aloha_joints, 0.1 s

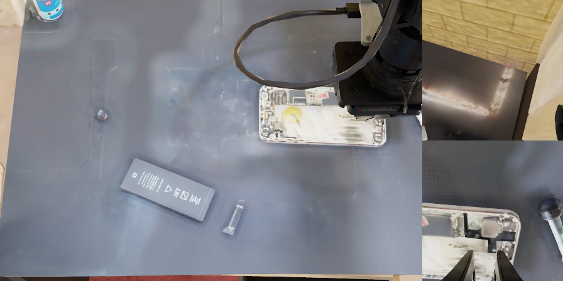R joints -8 92 52 -51 -1 9, 251 -261 26, -1 2 -100, -29 -96 -2, 17. L joints 18 52 64 -49 14 9, 273 279 292, 81 1 -59, 3 -100 2, 98. Camera 32 -5 700, 33 -12 -94, -32 -95 1
[0.322, 0.910, 1.116, -0.856, 0.250, 0.161, 1.00, -0.133, 1.607, 0.910, -0.888, -0.025, 0.158, 0.17]

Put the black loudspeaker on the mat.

[0.322, 0.910, 1.116, -0.856, 0.250, 0.161, 1.00, -0.138, 1.603, 0.903, -0.881, -0.019, 0.152, 0.17]
